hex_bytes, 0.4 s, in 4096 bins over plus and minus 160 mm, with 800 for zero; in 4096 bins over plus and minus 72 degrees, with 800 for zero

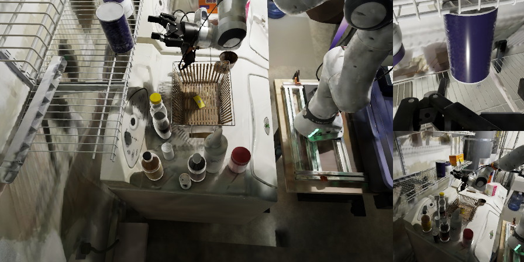R -162 593 685, -91 -37 -18, 23 -9 -97, 88. Camera 965, -1 89 45, 100 1 0

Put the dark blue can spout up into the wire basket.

8008048027FC7F87F7000
